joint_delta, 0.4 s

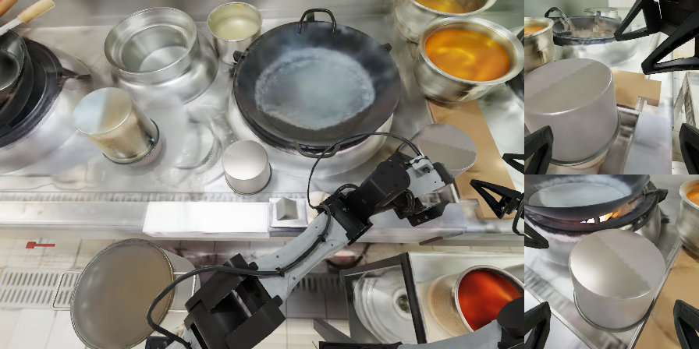R joints -52 122 114 -76 -67 -86, 382 -454 223, 75 53 -40, 58 -81 3, 98. L joints -51 127 97 16 18 5, 367 -328 201, 34 -91 -22, -94 -35 -2, 98. Camera 152 -2 709, 42 5 -91, 2 -100 -5

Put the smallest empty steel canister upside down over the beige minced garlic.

R484486498509510512501 L515477505505460493500
